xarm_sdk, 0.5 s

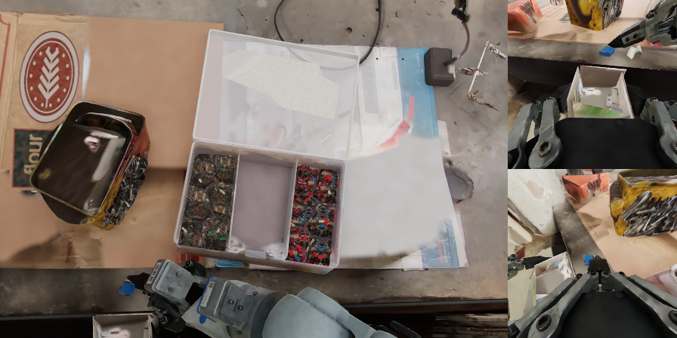R 414 109 10, 31 73 -61, 92 -39 0, 0. L 342 123 -22, 82 20 -54, 21 -98 -4, 83. Camera 292 2 849, 33 -8 -94, -1 -100 8
right.set_servo_cartesian([414.2, 109.4, 10.1, -180.0, -52.5, 67.3])
right.set_gripper_position(0)
left.set_servo_cartesian([342.4, 123.3, -22.4, -175.4, -57.1, 8.5])
left.set_gripper_position(694)

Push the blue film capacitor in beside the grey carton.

right.set_servo_cartesian([402.5, 111.4, 9.8, -180.4, -52.4, 74.1])
left.set_servo_cartesian([342.6, 123.2, -22.6, -175.4, -57.1, 8.5])
left.set_gripper_position(639)
